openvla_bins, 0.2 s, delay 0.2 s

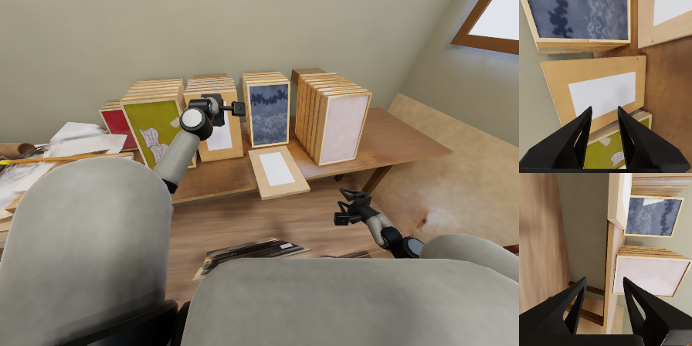R 324 95 650, -35 -41 84, -10 -88 -47, 58. L -156 -212 628, 0 -9 100, 3 100 9, 40. Base. Camera 553, 0 -70 -71

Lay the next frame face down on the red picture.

136 129 128 127 131 129 169 119 101 121 124 121 123 112 128 128 128
